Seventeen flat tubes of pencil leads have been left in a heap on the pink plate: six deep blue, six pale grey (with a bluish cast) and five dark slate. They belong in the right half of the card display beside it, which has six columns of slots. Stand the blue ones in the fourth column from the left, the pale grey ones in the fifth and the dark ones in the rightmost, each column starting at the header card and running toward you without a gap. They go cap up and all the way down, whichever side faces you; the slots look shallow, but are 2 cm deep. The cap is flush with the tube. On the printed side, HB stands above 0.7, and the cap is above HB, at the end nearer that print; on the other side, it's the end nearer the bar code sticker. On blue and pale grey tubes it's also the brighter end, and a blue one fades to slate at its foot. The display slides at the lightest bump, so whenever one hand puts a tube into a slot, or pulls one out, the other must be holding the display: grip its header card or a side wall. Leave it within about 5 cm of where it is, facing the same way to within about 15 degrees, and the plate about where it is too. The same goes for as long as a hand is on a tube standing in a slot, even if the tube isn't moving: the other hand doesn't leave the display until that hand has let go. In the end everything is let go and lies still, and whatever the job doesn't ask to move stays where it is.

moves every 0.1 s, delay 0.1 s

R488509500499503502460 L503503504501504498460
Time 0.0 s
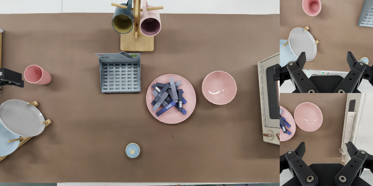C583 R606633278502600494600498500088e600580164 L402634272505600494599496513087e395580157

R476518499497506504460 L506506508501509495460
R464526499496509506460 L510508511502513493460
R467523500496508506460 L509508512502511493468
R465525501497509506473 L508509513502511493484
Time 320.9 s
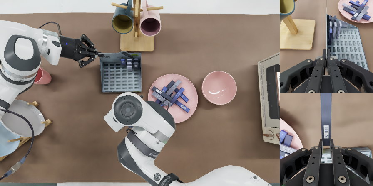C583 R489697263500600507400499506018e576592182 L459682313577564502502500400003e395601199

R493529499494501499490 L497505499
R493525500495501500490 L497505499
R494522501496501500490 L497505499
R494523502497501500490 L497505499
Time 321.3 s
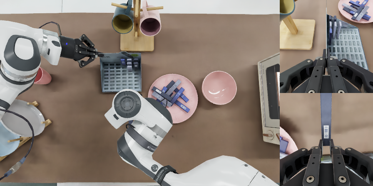C583 R489703262500600503400500507018e574595186 L459682313577564502502500400003e395601199

R495523502497501500490 L497505499
R495523502 L497505499
R496523501 L497505499
R497524501 L497505499
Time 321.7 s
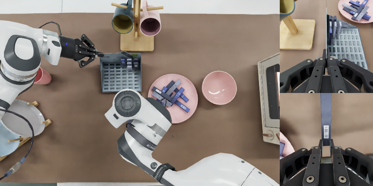C583 R488705262499600503400499507018e574596187 L459682313577564502502500400003e395601199

R498522502 L497505499
R498521502 L497505499
R499521502 L497505499
R499519502 L497505499
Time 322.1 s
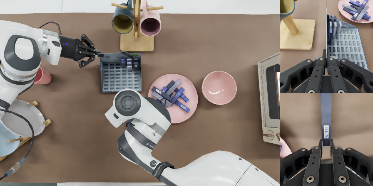C583 R488707262499600502400499507018e574597188 L459682313577564502502500400003e395601199

R500518502 L497505499
R500517502 L497505499
R500516502 L497505499
R500516502 L497505499
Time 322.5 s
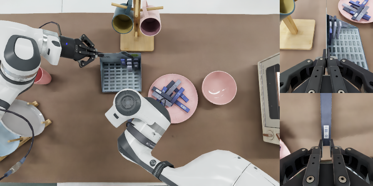C583 R488708262498600502400498507018e573597189 L459682313577564502502500400003e395601199

R500516502 L497505499
R500514503 L497505499
R500510504 L497505499
R499504506 L497505499
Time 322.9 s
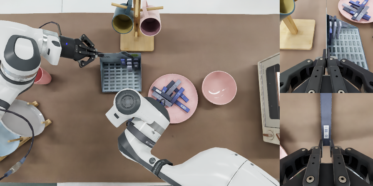C583 R488712261499600500400499507018e573598190 L459682313577564502502500400003e395601199

R499499505 L497505499
R499497503 L497505499
R500497501 L497505499
R500498499 L497505499
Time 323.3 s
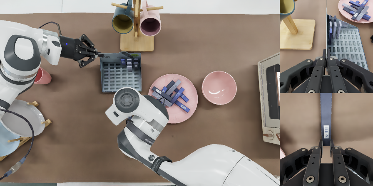C583 R487712263499600501400499508018e573600191 L459682313577564502502500400003e395601199

R501499497 L497505499
R501500497 L497505499
R501500497 L497505499
R501500497 L497505499
R501499498 L497505499
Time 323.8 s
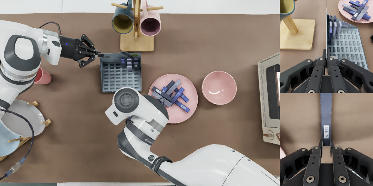C583 R487712263500600501400500508018e573600191 L459682313577564502502500400003e395601199

L497505499
R501499499500500499527 L497505499
R501499500500500500527 L497505499
R500499500500500500527 L497505499
